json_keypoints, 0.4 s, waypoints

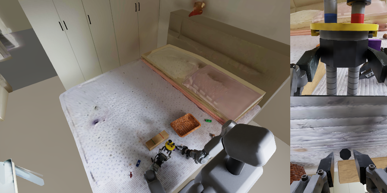R 410 -147 13, 80 8 -60, -11 99 0, 33. L 414 -10 167, 31 -95 3, -94 -31 -15, 64. Camera 41 520 1495, 56 -40 -73, -58 -81 0
{"right": {"points": [314.0, -157.7, 84.3, 412.7, -173.6, 12.8, 407.0, -121.3, 12.6]}, "left": {"points": [377.2, 103.9, 164.2, 374.7, -23.1, 161.0, 453.6, 2.7, 173.5]}}

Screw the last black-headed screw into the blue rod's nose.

{"right": {"points": [315.0, -157.7, 84.1, 411.6, -156.4, 12.2, 409.3, -136.5, 12.3]}, "left": {"points": [377.0, 103.5, 164.0, 383.6, -20.5, 162.4, 444.2, -0.7, 172.0]}}
